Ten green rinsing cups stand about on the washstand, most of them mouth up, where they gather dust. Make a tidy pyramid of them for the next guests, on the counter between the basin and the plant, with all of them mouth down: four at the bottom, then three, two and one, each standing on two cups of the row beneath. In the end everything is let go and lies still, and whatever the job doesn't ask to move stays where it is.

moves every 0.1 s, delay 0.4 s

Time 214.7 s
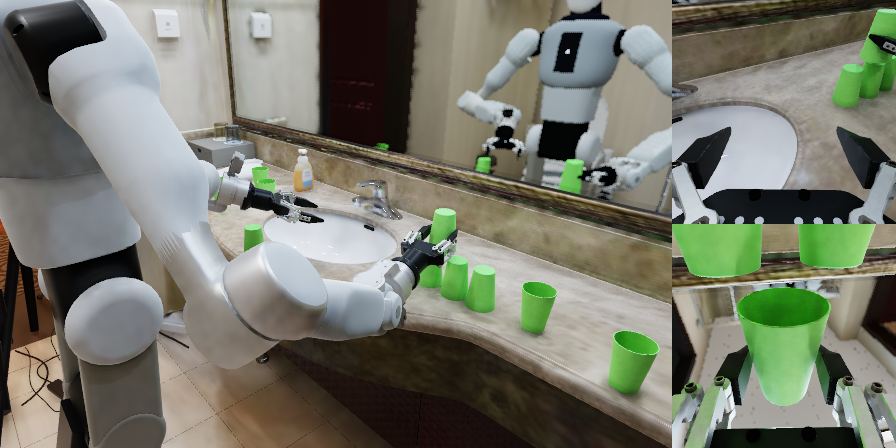C522 R563597473562485577422498563053e476564346 L490601508593530522477500597099e331571516

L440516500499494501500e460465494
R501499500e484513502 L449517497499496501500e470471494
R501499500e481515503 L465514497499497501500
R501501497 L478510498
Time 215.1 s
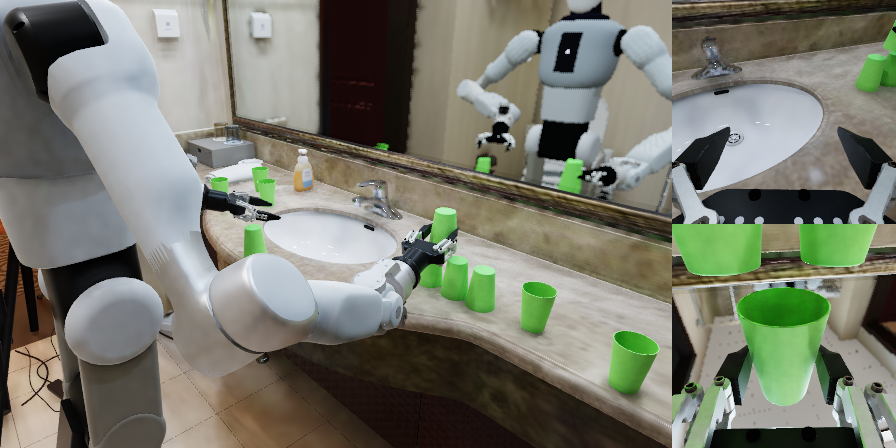C522 R563597474562485577422498563053e473567346 L462603513590529533465501594099e310559515

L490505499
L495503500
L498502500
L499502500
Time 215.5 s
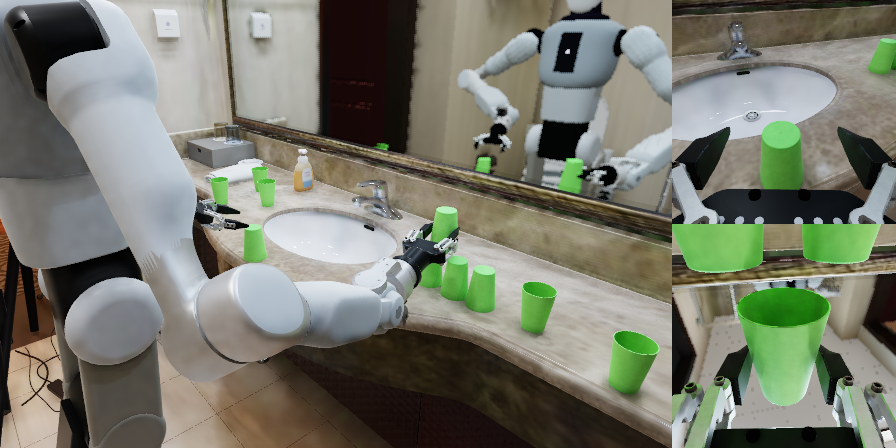C522 R563597473562485577422498563053e470569347 L448607513588530537461501592099e300549514

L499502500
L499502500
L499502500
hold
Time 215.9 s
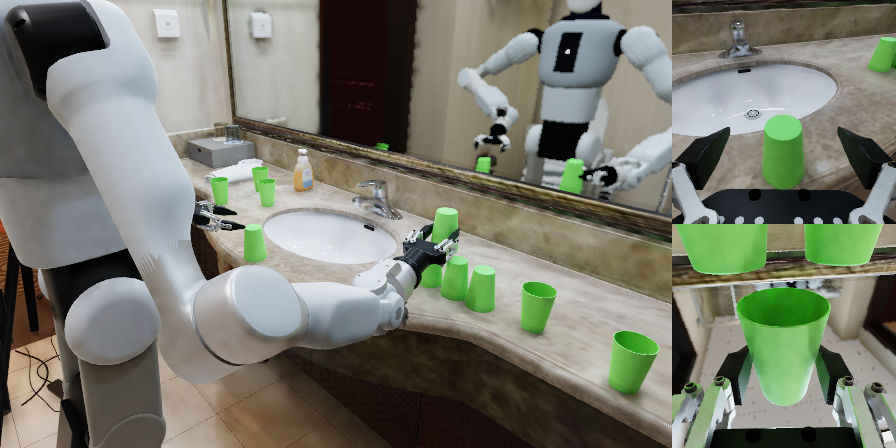C522 R563597473562485577422498563053e470570347 L447608513588530537461501592099e300548514

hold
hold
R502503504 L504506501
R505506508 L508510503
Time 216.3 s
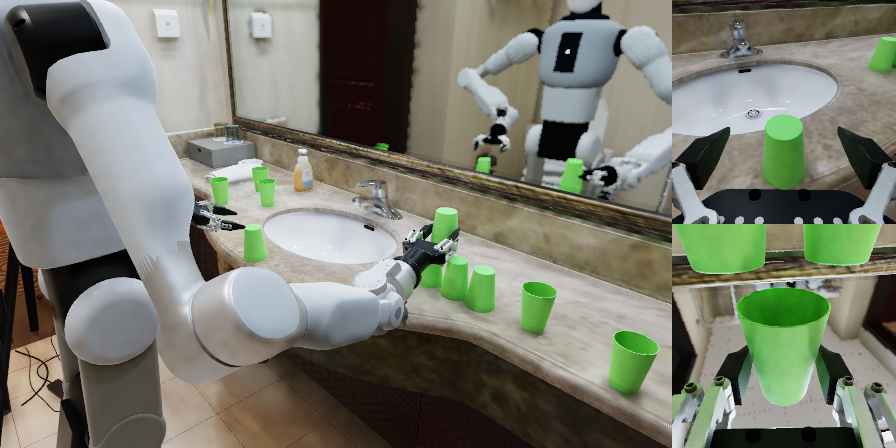C522 R563597473562485577422498563053e469570348 L447608513588530537461501592099e300549514

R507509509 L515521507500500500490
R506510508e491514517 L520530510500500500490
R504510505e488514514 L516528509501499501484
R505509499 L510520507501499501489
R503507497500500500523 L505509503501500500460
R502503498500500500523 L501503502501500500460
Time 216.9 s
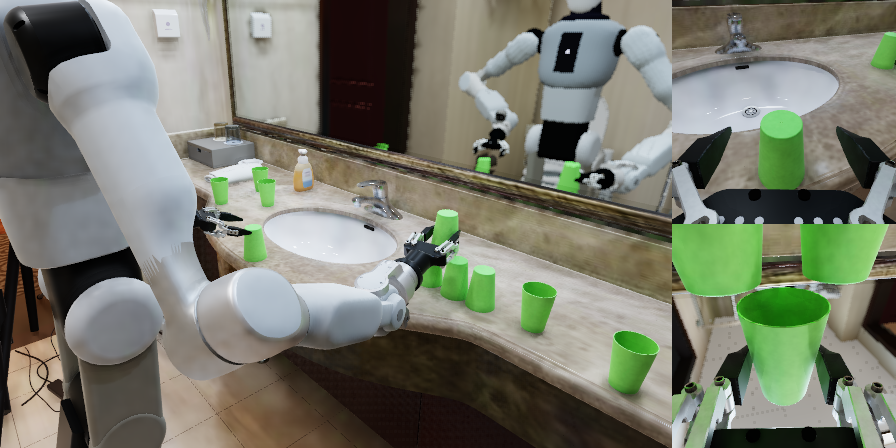C522 R564600477561485578421499562053e469572351 L452615514588530537461502592091e303554512

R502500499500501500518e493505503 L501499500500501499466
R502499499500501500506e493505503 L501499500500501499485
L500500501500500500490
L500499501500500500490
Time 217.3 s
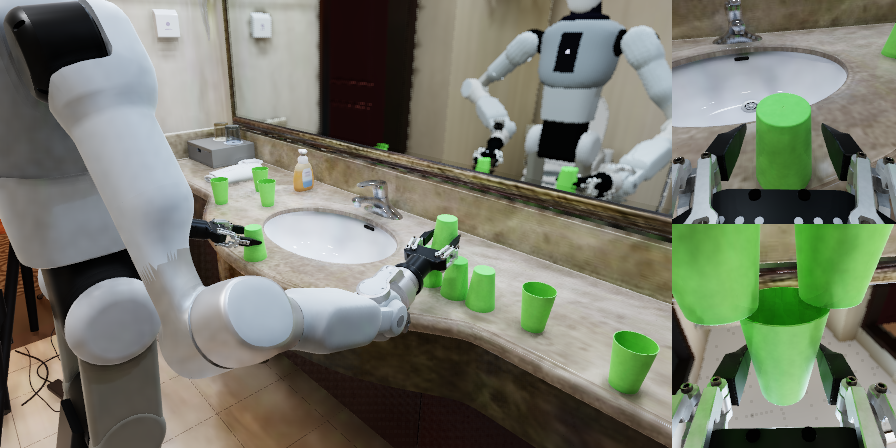C522 R565602477561485577422499562069e466576354 L455621516587531538460501592054e306559509

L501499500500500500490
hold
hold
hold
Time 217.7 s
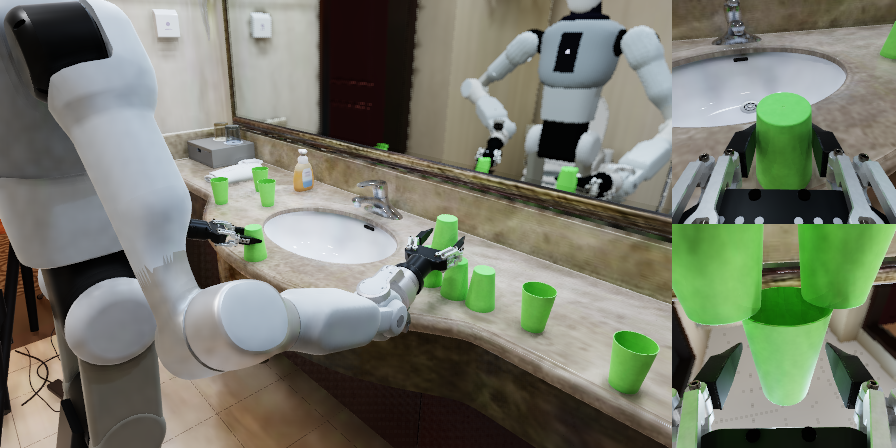C522 R565602477562485577422498563075e465576354 L455621516588530537460501592049e306559509

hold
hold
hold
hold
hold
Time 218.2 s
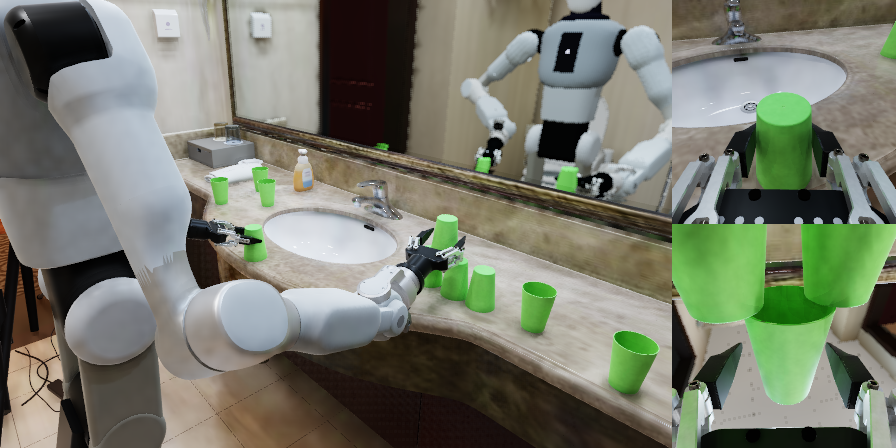C522 R565602477562485577422498563075e464576353 L455621516588530537461501592049e306559510

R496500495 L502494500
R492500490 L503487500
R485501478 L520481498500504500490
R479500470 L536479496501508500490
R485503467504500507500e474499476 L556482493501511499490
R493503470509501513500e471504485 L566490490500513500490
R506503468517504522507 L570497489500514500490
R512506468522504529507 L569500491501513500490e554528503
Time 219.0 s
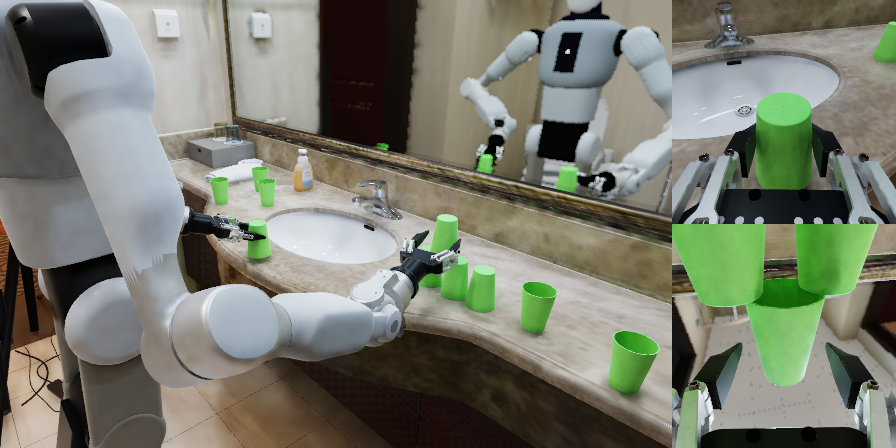C522 R560602470562484577422499563075e460576349 L462615514589531532466501594049e311562511

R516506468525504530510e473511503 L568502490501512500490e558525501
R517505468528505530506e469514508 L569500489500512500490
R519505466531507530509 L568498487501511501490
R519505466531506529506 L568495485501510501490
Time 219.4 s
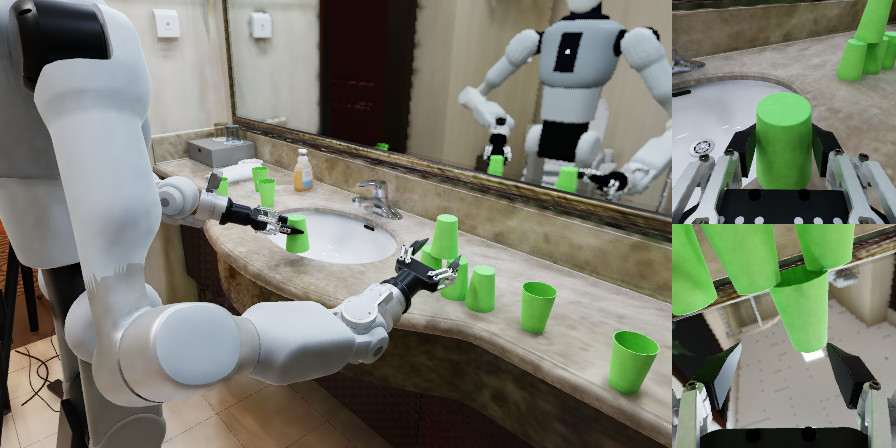C522 R560604458569487572430461560080e451577344 L490612506594531513486502599049e329572514

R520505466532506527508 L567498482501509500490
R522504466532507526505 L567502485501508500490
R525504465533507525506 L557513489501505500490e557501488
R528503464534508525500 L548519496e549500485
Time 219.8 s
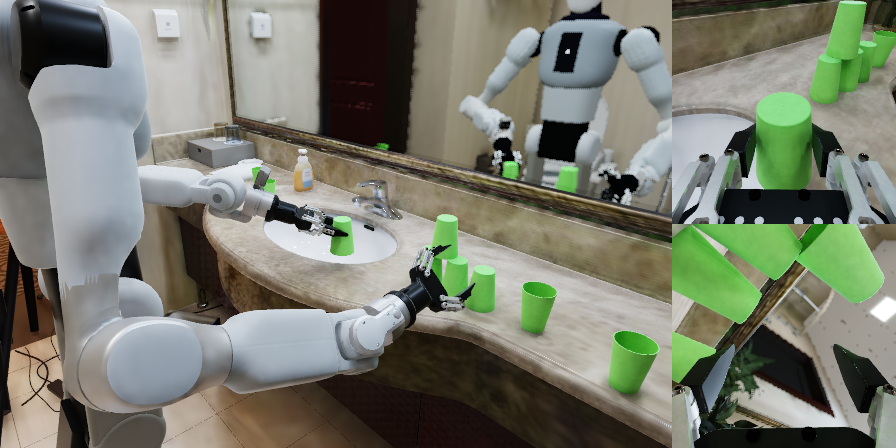C522 R565607448577490563457419540088e443580346 L514610499595531498501502600049e351578514

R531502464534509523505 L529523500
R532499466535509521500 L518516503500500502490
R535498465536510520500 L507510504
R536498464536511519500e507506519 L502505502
